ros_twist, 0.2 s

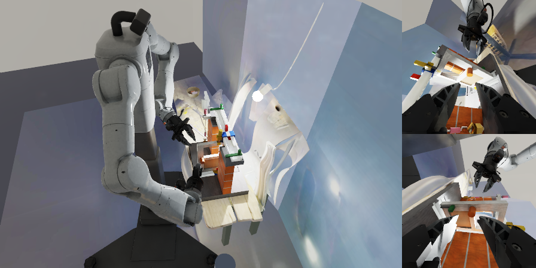R 262 -169 148, 15 97 -20, 10 18 98, 45. L 221 -14 173, 65 -69 -31, -55 -14 -82, 32. Camera 272 -894 1058, -1 73 -69, 100 1 0

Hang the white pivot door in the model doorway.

right_twist: {linear: {x: -0.072, y: 0.036, z: 0.020}, angular: {x: -0.78, y: -0.53, z: 0.02}}
right_gripper: {position: 0.079}
left_twist: {linear: {x: -0.055, y: 0.250, z: 0.024}, angular: {x: 0.04, y: -0.02, z: -0.09}}
left_gripper: {position: 0.032}
